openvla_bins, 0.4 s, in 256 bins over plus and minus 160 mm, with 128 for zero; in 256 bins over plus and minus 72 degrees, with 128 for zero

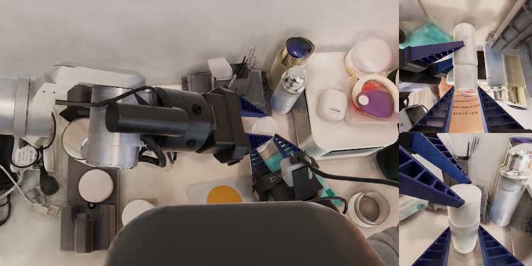R 117 11 710, -41 -77 48, 91 -41 12, 43. L 112 -11 645, 75 5 66, -18 -94 28, 39. Camera 741, 0 -27 -96

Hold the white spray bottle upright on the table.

128 128 128 128 128 128 69 128 124 114 128 128 128 65
